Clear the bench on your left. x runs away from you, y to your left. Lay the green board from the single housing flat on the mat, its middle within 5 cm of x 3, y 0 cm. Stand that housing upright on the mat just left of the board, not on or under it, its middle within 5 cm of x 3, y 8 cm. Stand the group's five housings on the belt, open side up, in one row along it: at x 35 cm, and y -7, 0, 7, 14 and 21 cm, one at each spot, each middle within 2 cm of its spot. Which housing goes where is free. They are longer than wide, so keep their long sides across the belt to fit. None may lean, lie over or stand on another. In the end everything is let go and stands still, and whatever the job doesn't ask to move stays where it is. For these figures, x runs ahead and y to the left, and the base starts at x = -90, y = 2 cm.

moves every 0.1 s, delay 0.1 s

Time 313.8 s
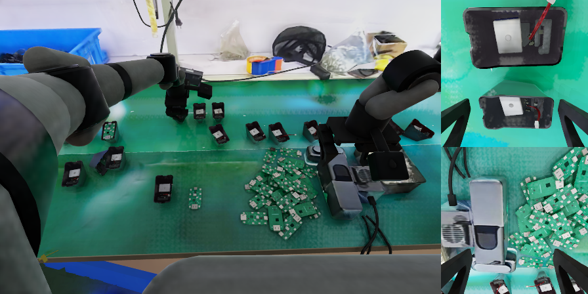C546 R562591322504600500400504503078e619529261 L466613402501595531500531405085e447535302

L466474462
L456488454501497501500
L451497448500497501500
L451500446499497501500
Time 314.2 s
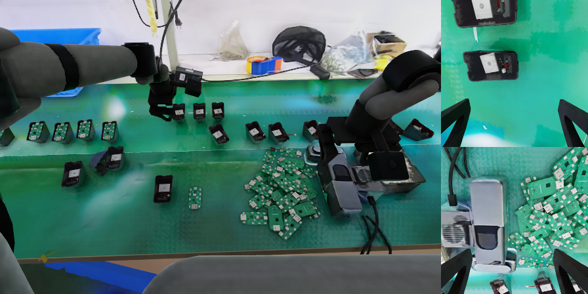C546 R562591322504600500400504503078e619529261 L454607385501595532499532405085e433525290

L455497447499497501500
L457492450
L458494449
L459496448
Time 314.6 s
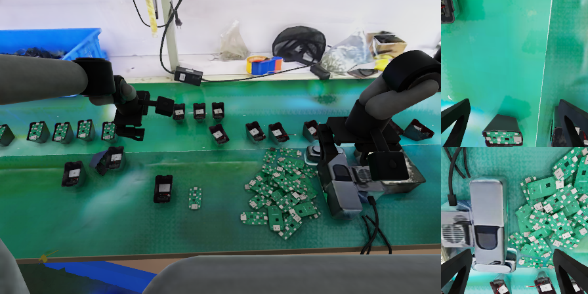C546 R562591322504600500400504503078e619529261 L438606365499595532500532405085e421517273

L463499452
L466501458
L478508475
L487513489
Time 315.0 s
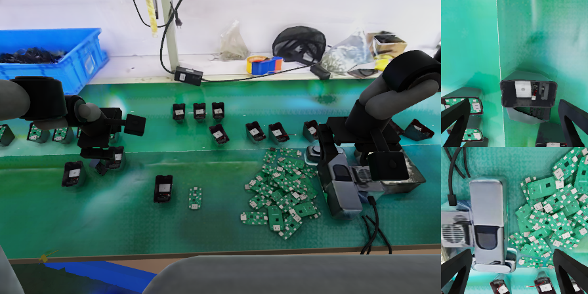C546 R561591322504600500400504503078e619529261 L425607350498595531503531405085e417513260

L496510496
L499506496
hold
hold
